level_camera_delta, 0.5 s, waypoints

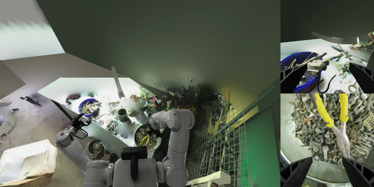R 125 1075 418, 1 100 0, -61 1 79, 56. L -474 935 529, 30 27 91, 95 -1 -31, 90. Camera 1147, -1 77 64, 100 1 0

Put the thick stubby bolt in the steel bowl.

R492478510500500500504
